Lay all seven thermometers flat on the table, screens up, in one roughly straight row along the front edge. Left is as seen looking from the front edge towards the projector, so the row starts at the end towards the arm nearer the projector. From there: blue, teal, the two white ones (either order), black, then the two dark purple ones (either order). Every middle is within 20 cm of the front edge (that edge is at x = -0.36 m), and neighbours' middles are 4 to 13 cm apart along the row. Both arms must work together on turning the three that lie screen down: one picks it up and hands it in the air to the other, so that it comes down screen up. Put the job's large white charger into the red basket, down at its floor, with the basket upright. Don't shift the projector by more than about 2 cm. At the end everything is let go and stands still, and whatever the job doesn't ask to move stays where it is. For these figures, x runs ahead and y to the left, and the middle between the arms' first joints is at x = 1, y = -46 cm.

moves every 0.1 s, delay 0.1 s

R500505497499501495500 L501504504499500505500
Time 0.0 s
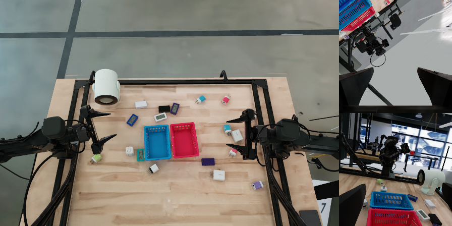C565 R552702320401489503505481598080 L445705329597495526476444580080

R500510494498501489500 L502508507499501510500
R500510492498502487500 L503510509498502513500
R500509493498502488500 L503510508498502513500
R500509492497502488500 L503509509498501513500
R500509493497502488500 L503510509498501513500
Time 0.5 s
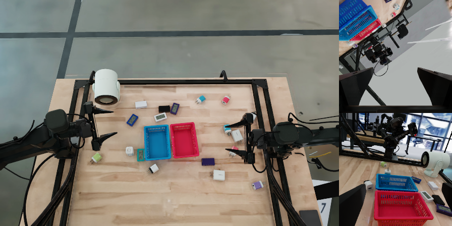C565 R552709316401510504502483598080 L446708333596514524488443581080

R500509492498502488500 L503510510498501513500
R500509493498502488500 L503510509498502513500
R500508492497502488500 L503509510498501513500
R499509493497503487500 L503509510498501513500
R499510492497502487482 L503509509498501513500
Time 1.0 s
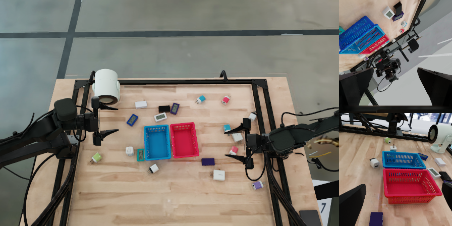C565 R552715312406533507502486599080 L447712338591536522502445583080

R500509492497502488482 L502509510498501513500
R500509491497502488489 L502509509498502513500
R499508491497502488500 L502510510498502513500
R499509492498502488500 L503510509498502513500
R500509492498502487500 L503509510498501513500
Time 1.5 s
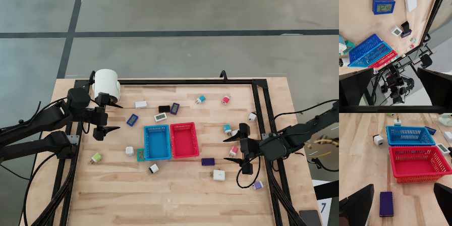C565 R552721308416553508503489599063 L448718343580558517517451585080

R500509491497501487500 L502509510498501513500
R499509491497502488500 L502509510498501513500
R499510491497502488500 L502510509498501513500
R499508490497502488500 L502509509498501513500
R499509491497502487500 L502509509498501513500
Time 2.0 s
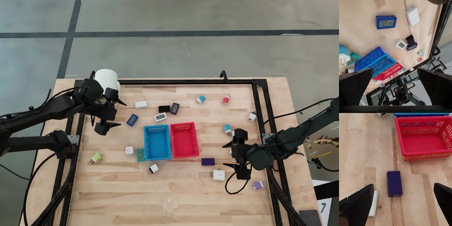C565 R553728304432573509504491600063 L449722348565575514529459586080

R499509490497501487500 L502509510498501513500
R499510491497502487500 L502510510498501513500
R499509490497502488500 L502509510498501513500
R499509491497502488500 L502509509498501513500
R498509491497502488500 L501509509498501512500
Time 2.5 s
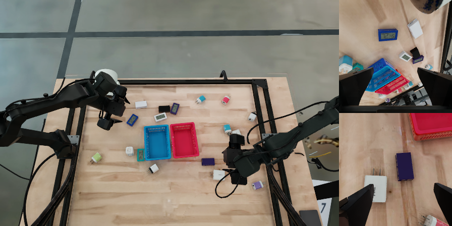C565 R554733300451587507505494600063 L450726352547588510539469587080

R499510491497502487500 L501510509498501513500
R499510491497502487500 L501509510498501513500
R498509491497502488500 L501509509499501513500
R499509491497502488500 L501510509499501513500
R499509491497502487500 L501510508498502513500
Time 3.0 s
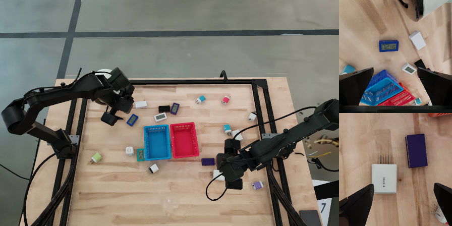C565 R554739296472596505507497600063 L451731357527596506546481587080

R498510491497502487500 L502510508498502513500
R498505494498501493500 L501506505498501508500
R498504496499501494500 L501506504499500507500
R498506496499501493500 L500506504499500508500
R498506495498501493500 L500507504498501508500
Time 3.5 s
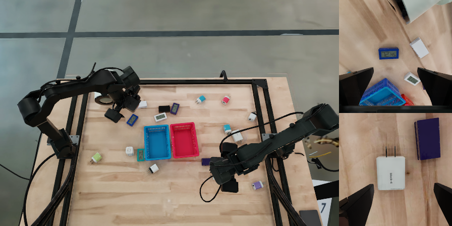C565 R554743293489599503509498600063 L452734360512599504550491586080

R498503496498501496500 L500505502499500505500
R498502498499501497500 L500504502499500504500
R498502498499501496500 L500504502499500504500
R498503497499501496500 L500505502499500505500
R498504498499501496500 L500505501500501505500
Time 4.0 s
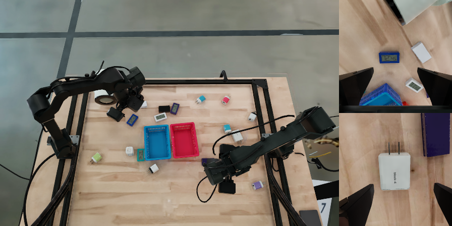C565 R555746292497600501511499599063 L452736361504600502551497586080

R498503498499501496500 L500505501500501505500
R498502498499501497500 L500504501499500504500
R498500498 L500502501
R497499499
R497499500
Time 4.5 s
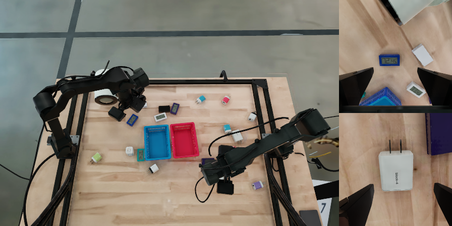C565 R555747292502600501512499599063 L452737361499600501552500585080

R497499499
R497498499
hold
hold
hold
hold
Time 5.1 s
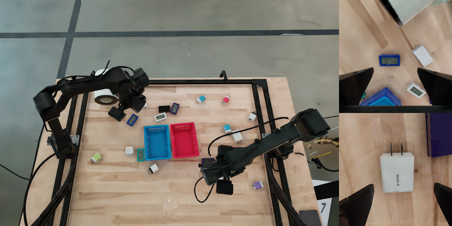C565 R554747292501600501512499599063 L452737361498600501552500586080

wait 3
R499502499 L502504496
R499504499 L504506492
R498505499 L504508492
R499505499 L504510492
R499506499499499500500 L504511493
R499506499 L504511493500501499500
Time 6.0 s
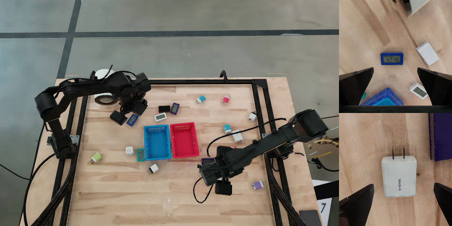C565 R553749291501600500512499599063 L453741357498600501552500586080

R499506500 L503511494
R500506500 L502512496
R500506500 L502512497
R500506499 L502513497
R500506499 L502514497
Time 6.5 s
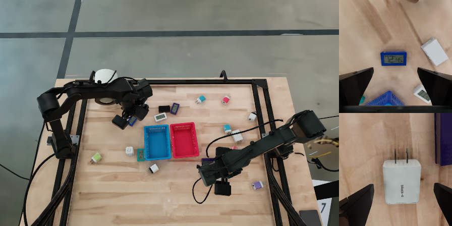C565 R553752291501600500511500599063 L454747355499600501553499585080

R500506500 L501514498
R500506500 L501513499
R500506500500500501500 L501513499
R500506501 L500513499
R500506501 L501513500
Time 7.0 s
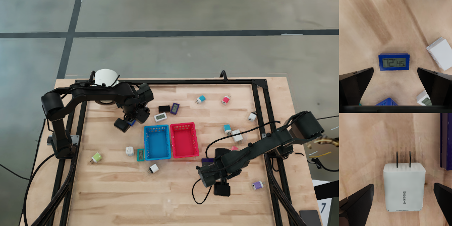C565 R553754290500600499511501599063 L455754354499600502553499585080

R501507500 L500511500
R501507500 L500508500
R500504500500500500465 L500504499500501500463
R500501500500500500465 L500501500500501500463
R500501501500500500477 L500500501500500500475
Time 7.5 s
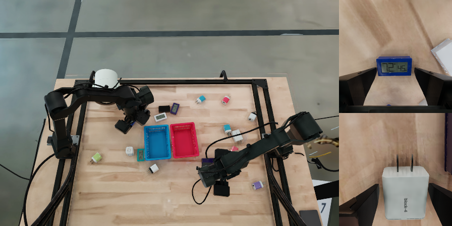C565 R552756291500600499511501599040 L455757354499600501553499585057

R501501500500500500489 L500500500500500500487
R501501500500500500489 L501499500500500499487
R501501501500500500489 L500500500500500500487
R501495501 L499496500
R501489501 L501491500
R500486500 L501490500
R499485499 L501489500
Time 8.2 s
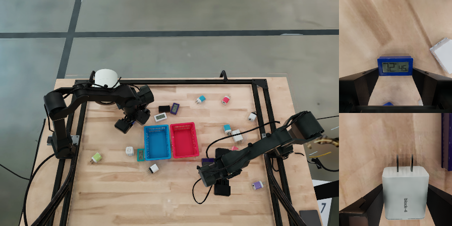C565 R553754291501600499511501599040 L455755354499600501553500585057

R499486499 L499490500
R499485500 L500490500
R499485500 L500490500
R500485499 L500489501
R499485499 L500489501
